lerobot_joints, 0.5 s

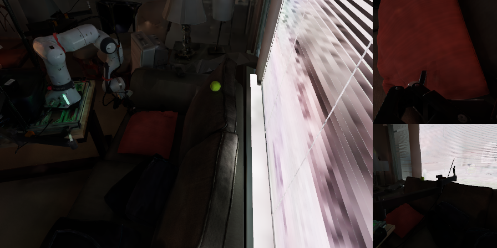R joints 34 83 9 -99 -85 104 88, 384 92 53, 45 -81 -38, -26 29 -92, 85. Camera 549 -1315 1218, 13 72 -68, 98 -17 0
{"j1.pos": 34.5, "j2.pos": 82.8, "j3.pos": 9.0, "j4.pos": -98.8, "j5.pos": -85.1, "j6.pos": 103.7, "j7.pos": 87.8, "grip.pos": 96}

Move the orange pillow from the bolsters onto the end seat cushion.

{"j1.pos": 34.2, "j2.pos": 82.2, "j3.pos": 9.2, "j4.pos": -99.3, "j5.pos": -84.4, "j6.pos": 102.0, "j7.pos": 87.3, "grip.pos": 99}
